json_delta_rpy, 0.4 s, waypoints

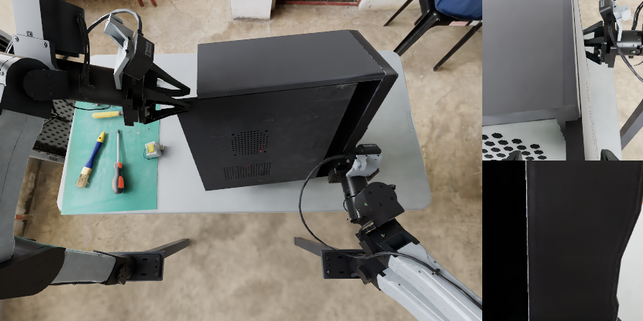R 314 -271 164, 97 0 -23, 2 -100 9, 30. L 342 106 367, 4 -93 -38, -98 -12 18, 36. Camera 134 4 711, 26 0 -97, -1 -100 0

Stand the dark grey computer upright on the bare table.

{"right": {"position": {"x": 0.4, "y": -0.4, "z": -0.4}, "rotation": {"roll": -0.4, "pitch": 0.1, "yaw": 0.3}, "grip": 0.00}, "left": {"position": {"x": -3.3, "y": -0.3, "z": 14.9}, "rotation": {"roll": -8.4, "pitch": 10.1, "yaw": 0.6}, "grip": 0.38}}
